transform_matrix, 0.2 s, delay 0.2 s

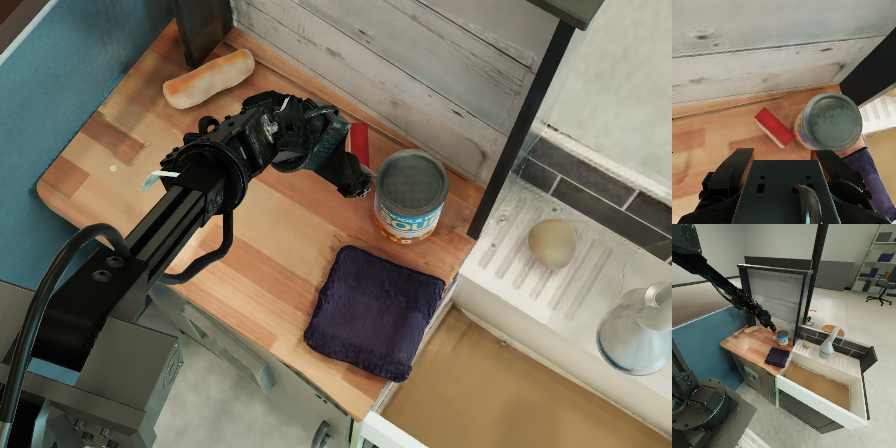R 356 42 113, 47 -18 -87, -24 -97 8, 48. Camera 88 -124 825, 28 18 -94, 53 -85 0
matrix: 0.851 -0.240 0.467 0.356 -0.172 -0.968 -0.184 0.042 0.496 0.076 -0.865 0.113; gripper: 0.048

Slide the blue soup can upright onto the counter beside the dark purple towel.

matrix: 0.860 -0.143 0.490 0.396 -0.076 -0.985 -0.154 -0.001 0.504 0.096 -0.858 0.115; gripper: 0.049
